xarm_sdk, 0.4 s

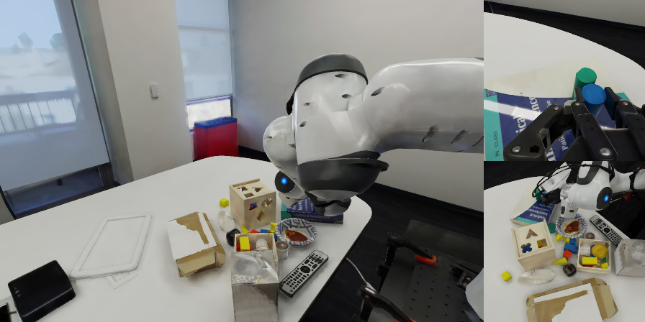R 514 -361 119, 7 -87 -48, -99 -12 7, 29. Camera 155 518 612, 60 -71 -37, -77 -63 -4
arm.set_servo_cartesian([513.9, -361.0, 118.9, 171.5, -60.6, -75.5])
arm.set_gripper_position(285)

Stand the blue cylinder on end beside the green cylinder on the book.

arm.set_servo_cartesian([516.1, -364.7, 113.7, 174.3, -59.6, -78.4])
arm.set_gripper_position(1)
